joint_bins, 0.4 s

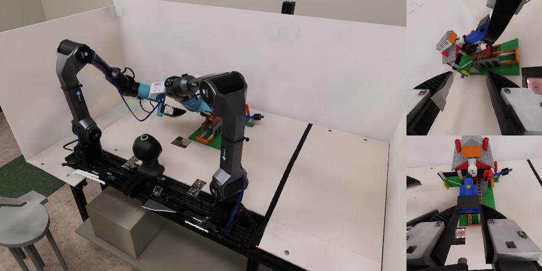R joints 62 92 -61 -53 53 95, 303 -32 281, 72 2 -70, -1 -100 -3, 40. L joints -8 89 -33 68 -46 4, 344 83 269, 56 -74 -36, -73 -25 -63, 69. Camera -543 -509 840, 71 40 -57, 49 -87 0

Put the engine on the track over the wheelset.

128 128 128 129 127 128 0 128 128 128 128 128 128 190
